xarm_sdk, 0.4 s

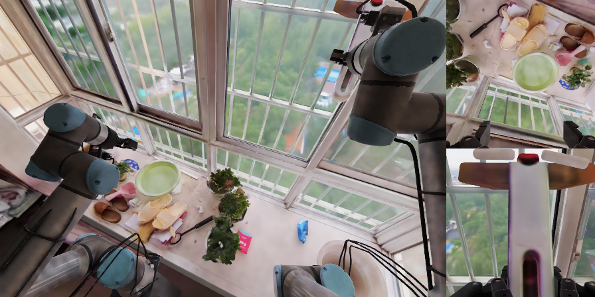R 455 -319 1211, 86 -31 -42, -34 -94 0, 51. L 379 442 860, 48 2 -88, 0 100 2, 88. Camera -112 27 1431, 67 2 -74, 6 -100 3
right.set_servo_cartesian([455.0, -319.4, 1211.2, 179.9, -65.3, -19.6])
right.set_gripper_position(494)
left.set_servo_cartesian([379.2, 442.4, 859.9, 178.4, 28.4, 179.3])
left.set_gripper_position(850)

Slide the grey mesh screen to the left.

right.set_servo_cartesian([455.1, -319.5, 1213.5, 179.9, -65.3, -19.5])
right.set_gripper_position(102)
left.set_servo_cartesian([385.0, 439.0, 861.8, 178.4, 28.7, 179.0])
left.set_gripper_position(847)
